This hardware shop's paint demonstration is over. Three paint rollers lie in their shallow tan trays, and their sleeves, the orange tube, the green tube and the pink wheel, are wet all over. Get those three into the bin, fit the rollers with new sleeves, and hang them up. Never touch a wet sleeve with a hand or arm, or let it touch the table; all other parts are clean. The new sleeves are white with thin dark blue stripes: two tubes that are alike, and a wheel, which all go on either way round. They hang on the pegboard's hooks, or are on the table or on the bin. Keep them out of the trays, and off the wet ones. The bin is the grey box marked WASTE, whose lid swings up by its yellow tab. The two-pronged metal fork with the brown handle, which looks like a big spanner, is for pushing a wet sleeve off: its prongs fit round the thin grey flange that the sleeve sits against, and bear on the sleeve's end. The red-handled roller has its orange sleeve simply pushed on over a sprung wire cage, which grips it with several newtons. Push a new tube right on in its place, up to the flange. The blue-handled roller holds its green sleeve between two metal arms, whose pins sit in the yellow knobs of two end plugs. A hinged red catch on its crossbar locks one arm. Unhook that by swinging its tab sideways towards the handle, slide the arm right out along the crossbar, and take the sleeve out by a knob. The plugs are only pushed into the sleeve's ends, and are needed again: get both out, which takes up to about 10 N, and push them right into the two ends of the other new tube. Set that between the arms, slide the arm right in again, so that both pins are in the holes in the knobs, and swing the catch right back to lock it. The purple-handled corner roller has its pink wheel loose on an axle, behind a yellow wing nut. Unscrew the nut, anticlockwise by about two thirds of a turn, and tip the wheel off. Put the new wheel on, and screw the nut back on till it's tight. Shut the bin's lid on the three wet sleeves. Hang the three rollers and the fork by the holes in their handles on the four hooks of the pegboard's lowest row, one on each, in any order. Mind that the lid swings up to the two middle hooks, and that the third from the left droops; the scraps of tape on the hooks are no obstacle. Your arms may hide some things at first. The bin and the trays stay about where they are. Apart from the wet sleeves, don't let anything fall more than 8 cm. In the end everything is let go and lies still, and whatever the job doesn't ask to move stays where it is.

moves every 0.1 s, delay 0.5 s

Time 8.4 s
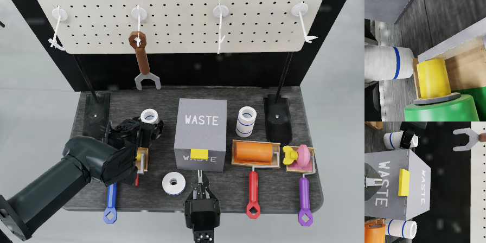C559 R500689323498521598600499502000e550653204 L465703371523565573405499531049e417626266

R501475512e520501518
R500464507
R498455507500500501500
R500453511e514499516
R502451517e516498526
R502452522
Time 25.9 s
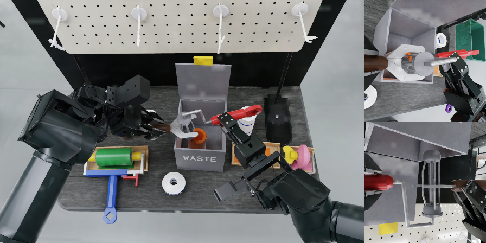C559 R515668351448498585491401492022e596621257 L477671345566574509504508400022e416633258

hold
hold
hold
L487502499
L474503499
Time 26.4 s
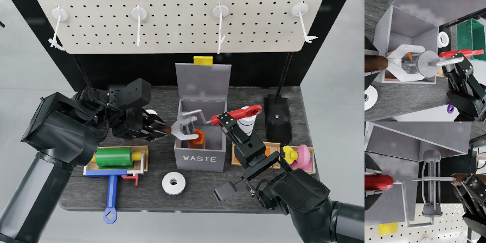C559 R515668351448498585491401492022e597621257 L477674345566574509504508400022e416634257

R502498497 L469507490500498500490
R505496494 L475510481500496500490
R511495491 L490509463500495496490
R513494489 L501504451501495491490
R511496490 L514513450499495493490
R508498492 L522523455497494497490
R505500494 L535527464497496500490
R504501496 L541528471497497503490
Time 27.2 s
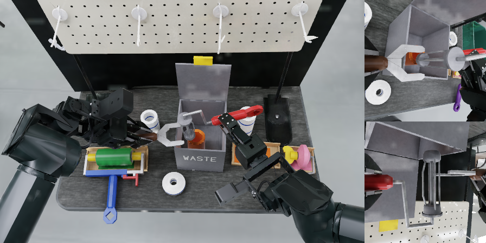C559 R516666349447497585491401491022e599620256 L468676338568572513509509401022e411636248

R503502497 L547527480496498505490
R504503498 L549527486496499506490
R503503498 L551526494496498506490
R502503498 L551526498496498505490
R502503498 L551526500496498505490
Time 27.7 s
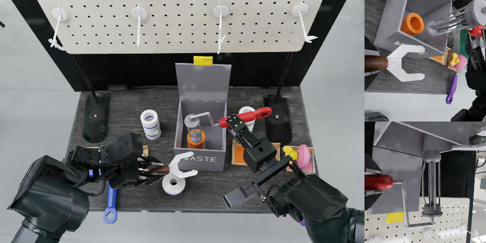C559 R519663346447497585491401491022e603618254 L480686320569570518519507402022e412645232

R502503498 L549527501496497505490
R502503498 L534527499497498503490e522497517
R502503498 L519528497e508496512
R502504499 L502526500
R502504499 L500521499
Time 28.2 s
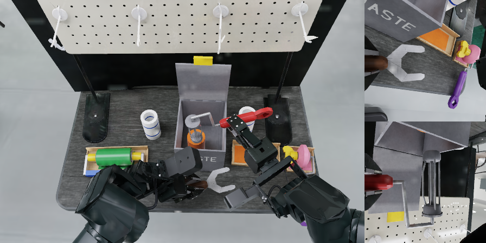C559 R520663346447497585491401491022e603618253 L506702317559579516524501403022e428648236

R502503499 L500510500
R502502500 L500504499e496498504
R502502500 Le496498504
R502502500 L498500501
R502502500
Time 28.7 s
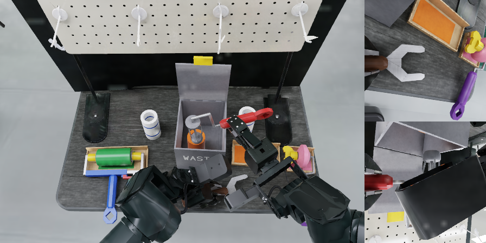C559 R520663345447497585491401492022e603618253 L513713317557581515525500403022e436648240

R502502500
R501502500
hold
hold
hold
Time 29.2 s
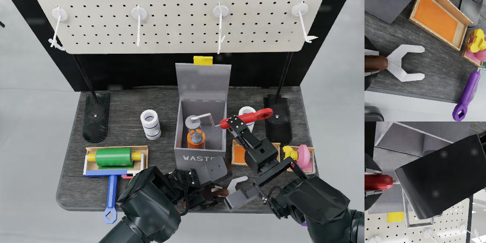C559 R520663345447497585491401492022e603618253 L513714317557581515525500403022e436647241

hold
L499500500500499500524
L499500500500499500524
L500500500500500500521
L499501500500500500506
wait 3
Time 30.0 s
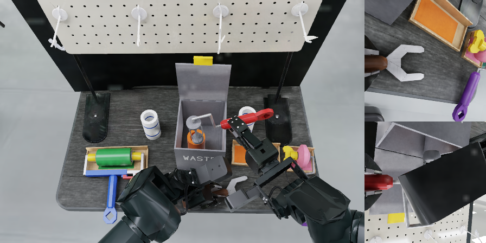C559 R520664346448498585491401492022e603618253 L513714317557581515525500403041e435647241

L492491498
L484480496
L476472499505502503500
L472470502510505506500
L468480505517511511507e458488503
L465490509523516514507e455484506
L460494511524520516510
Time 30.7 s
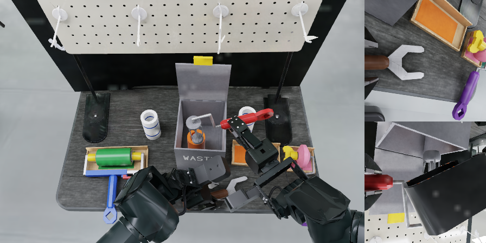C559 R520664345448498585491401492022e603618253 L509709316556581516525501403044e429646241

L459494510522521517506
L460494513520521517509
L463493515520522517506
L466493519520522518509
L468494521519521518506
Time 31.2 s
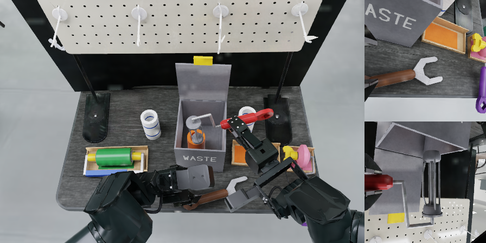C559 R520664345448498585491401492022e603618253 L493701320546584530501534406052e413641241

L473494525519521518509
L476494527519521519506
L481494528518521520508
L484495529517521520506
L487495530517521519506
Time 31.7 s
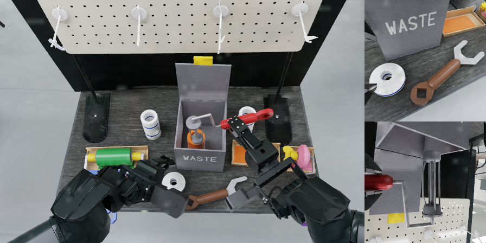C559 R520664345448498585491401492022e603618253 L476697328535582545453557433064e398630245

L488495529517521519500
L491496527516521519500
L493496526515521519500
L496497523513518517500
L496497521511516516500
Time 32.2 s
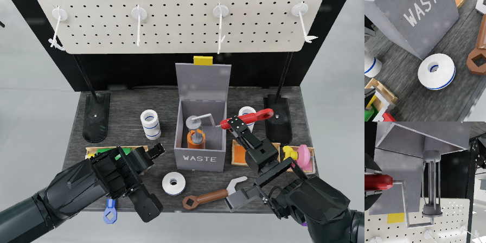C559 R520664345448498585491401492022e603618253 L467695342527575560415548478075e394621253

L498498517509514513500
L498497515508511511500
L498499512507509509500
L499499510506509508500
L500500506503505504500
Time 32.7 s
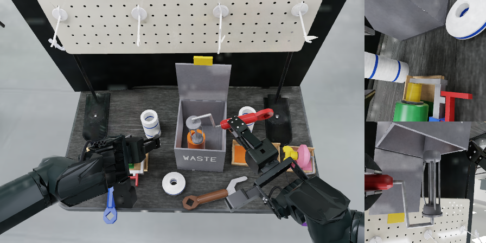C559 R520664345448498585491401492022e603618253 L462693354527567569404515522076e396616260

L502499502
L502500500
L502500500
L502500500
L502500500
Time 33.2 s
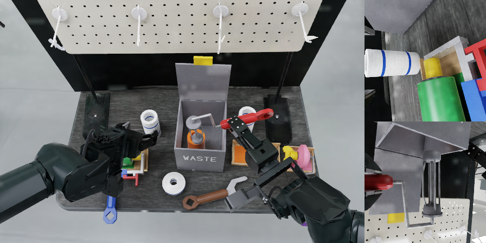C559 R520664345448498585491401492022e603618253 L461692359527564572407500536076e398614263

L502500500
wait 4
L504510510
L507519521
L508521522
L507519518
L506517516
L505515514
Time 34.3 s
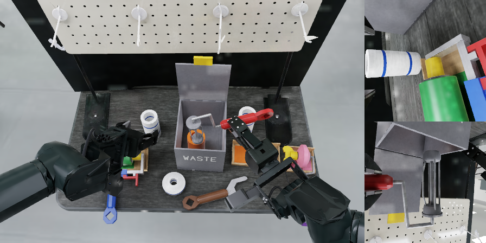C559 R520664345448498585491401492022e603618253 L462694361528564572407500536076e401614265

L502509508501500500460
L500504502501500500460
L499503499500500500460
L500501499499500500460
L500501499499500500460
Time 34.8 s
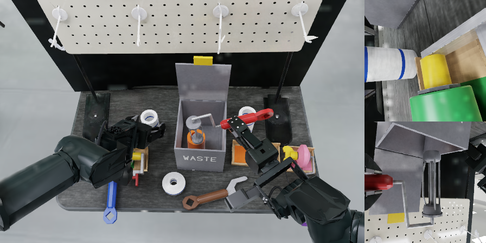C559 R520664345448498585491401492022e603618253 L466702371528563572407501536072e413618270

L500501499500500500460
L500490499
L500479499
L498471501
L498469502
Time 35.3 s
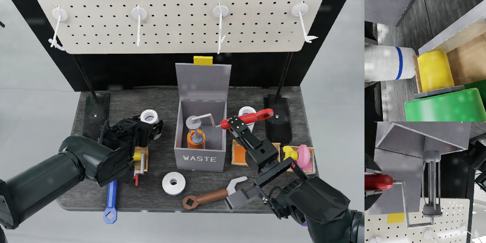C559 R520664345448498585491401492022e603618253 L465703372528563572407501536049e414619270

L499481502
L499492502
hold
hold
L498500499
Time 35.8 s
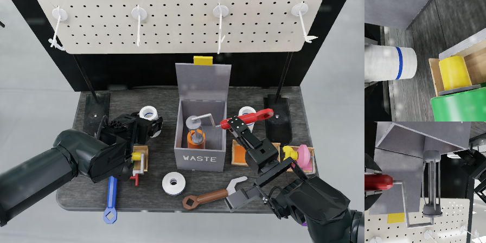C559 R520664345448498585491401492022e603618253 L466694371528564572407501536049e410616270

hold
hold
hold
R499495493505494498490 L501498494495498498490
R498491486510488497490 L504496488490497495490
R501491483514485495490 L507491484488497493490
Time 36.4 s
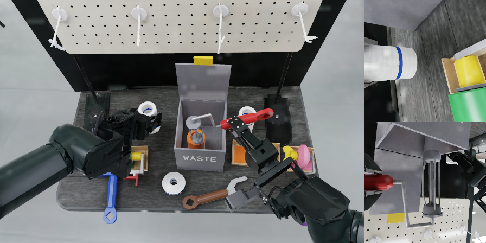C559 R520664345448498585491401492022e604617253 L466692371529563572407501536049e408614270

R501490481517483493490 L506489481487497493490
R500491477520482491490 L504488477485497492490
R499491476522481489490 L502486476483497491490
R497493475523481488490 L499486477483497491490
R497492477524481488490 L497485478484497492490
R496494477524481489490 L495486478485497492490
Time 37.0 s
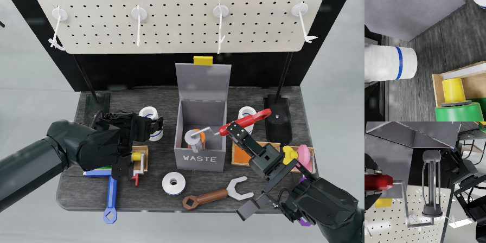C559 R518660337430486570490405470022e606615253 L468691363531573561406515531049e406611270

R495494479524481489490 L494485480485497491490
R494495479525481489490 L495486481485497491490
R494494480525482490490e496496507 L496486483486496492490
R492496480525481490490e495497507 L500487484486496491490
R492496482525482492490 L503487486487496490490
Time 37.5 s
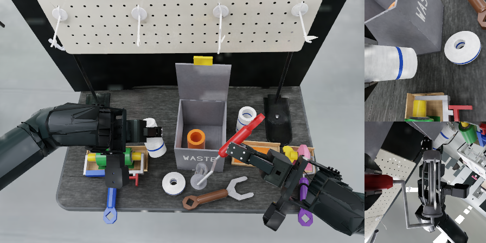C559 R516655323407479531492429430022e607611255 L469685349542582538409538517049e401607269

R492496483526481492490 L506488488487496490490
R492498483526481492490 L509489489487496490490
R491500485525481492490 L513492492488496489490
R491501485525480493490 L515493493488496489490
R491501487524480494490 L513495493488496489490
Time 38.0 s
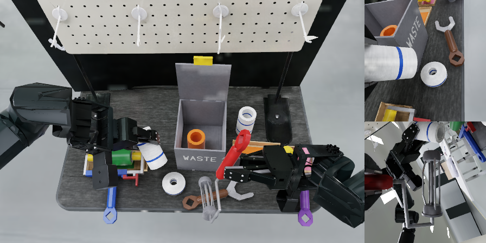C559 R511654309401495485516472405022e603608260 L470677338557581517419558497049e399606269

R491502488523480494490 L511496494488496490490
R492502491519483495490 L510499490490497492490
R493501494515486497490 L510501487492498495490
R497501497508492499490 L512504483495500498490
R499499500502498500490 L513506482
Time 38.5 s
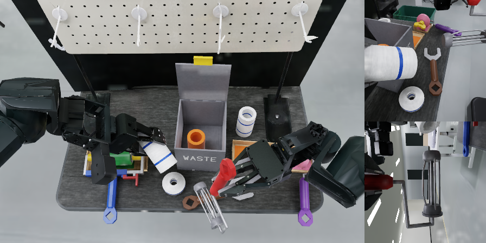C559 R507655300412518455546507412022e598605267 L476672334570571505431570480049e401607270

L509504487
L503502494
hold
hold
L501501499
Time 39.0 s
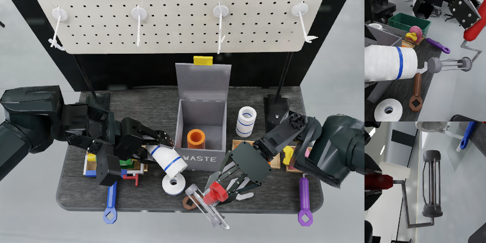C559 R505656297424533444564522426022e593603271 L481672328576565500438572470049e403610269

L503502497
L504503494
L503502495
L503502495
L504502496
L504503495
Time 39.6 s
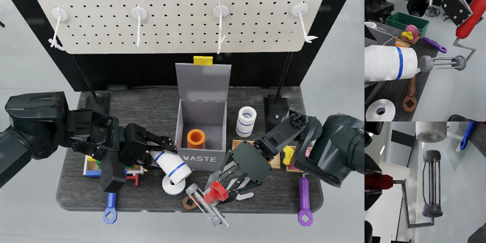C559 R505656297424533444564522426022e593603271 L483673326576565499438572470049e401611268

L504502495
L504502495
L503501496
L503502496
L503502495
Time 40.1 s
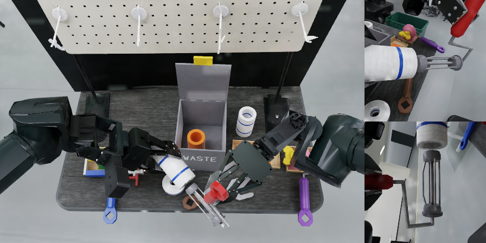C559 R505656297424533444564522426022e593603271 L485674324576565499438572470049e400612266

L503502496
L503501496
L504501495
L504501495
L502501498
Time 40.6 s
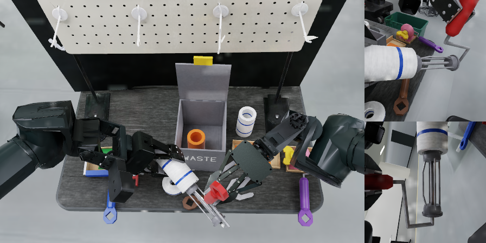C559 R505656297424533444564522426022e593603271 L487675322576565500438572470049e399612265

hold
hold
hold
L508503491
L517506481
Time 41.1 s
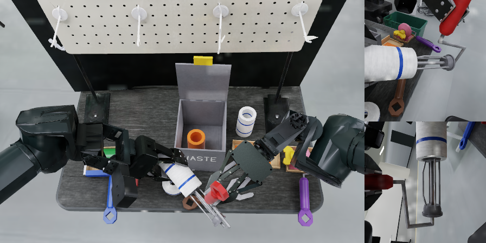C559 R505657297424533444564522426022e593603271 L488675320576565499438572470049e399613264

L522508473
L521507473
R499499501 L520507473
L517507477
L511505484
L509504486
L509505487
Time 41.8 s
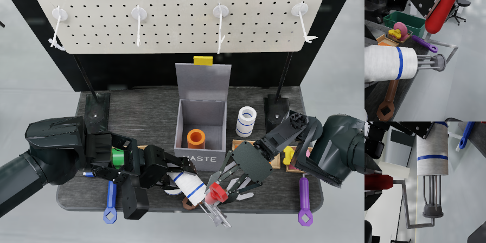C559 R505657297424533444564522426022e593603271 L496678312576565501438572469050e397616261

L507504489
L506504490
L507504490
L507504490
L505503491
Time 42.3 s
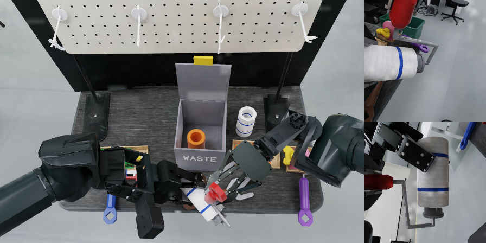C559 R505656297424533444564522426022e593603271 L501679306576565500438572469049e397618259

R499498501 L502501494
R499498501 L500500496
R499498501 L499500498
L497499500
hold
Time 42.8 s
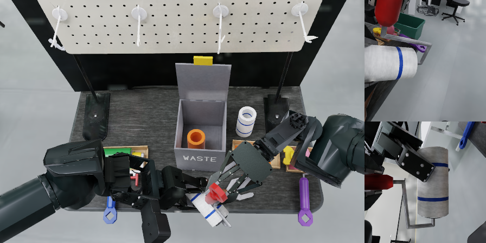C559 R505657297424533444564521426022e593603271 L503680304576565501438572469049e397619258

hold
hold
hold
hold
hold
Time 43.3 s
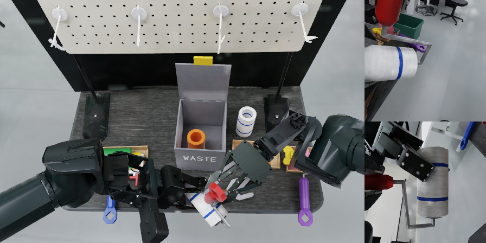C559 R504656297424533444564522426022e593603271 L502680305576565500438572470049e397619258

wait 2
L500501499500500500524
L500501499500500500524
L500501500500500500521
L500499502500499499507
L500499503
L500499503
L500498503
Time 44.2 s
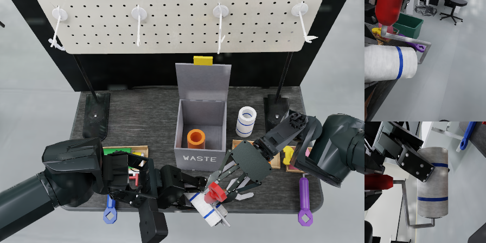C559 R505656297424533444564522426022e593603271 L502680304576565499438572470069e397619258

L491490503
L481481504
R502499503500503500490 L470476506499496497500
R504498506500506501490 L466475507498492493500
R512494515499517503490 L469490507493482490500
R518490523498526504490 L474503507489474487500
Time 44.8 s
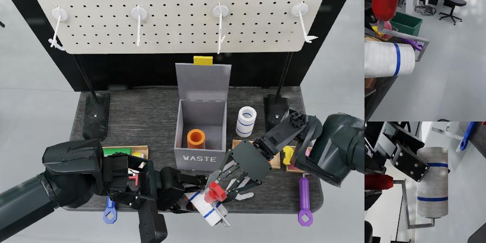C559 R505656297424533444564522426022e594602271 L500679303576565498438572469073e394617256

R523489525498529504490 L476513504486472489495
R520487523498528505490 L475515504485472491495
R520488523497527505490 L476514504485471493493
R520489523497527504490 L475516503484470495500
R519490522497527504490 L476514503484471494495
